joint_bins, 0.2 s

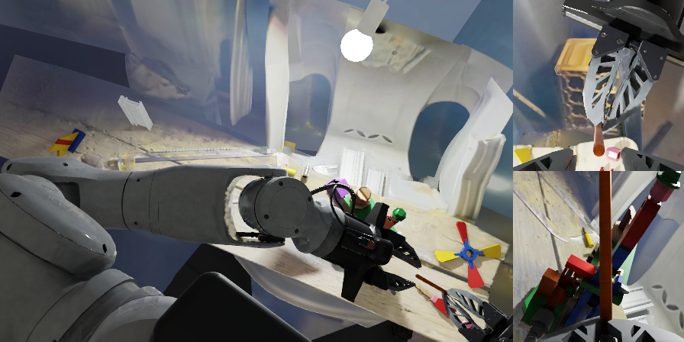R joints -99 -13 56 -98 18 -40 27, 299 -207 231, 27 86 -44, 91 -7 41, 5. L joints 82 -53 -38 -121 -10 27 -23, 277 -121 290, 25 -86 -44, -97 -21 -13, 22. Camera 78 26 972, 27 19 -94, 59 -81 0

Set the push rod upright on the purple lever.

128 128 128 128 128 128 128 0 127 124 130 131 129 128 128 70
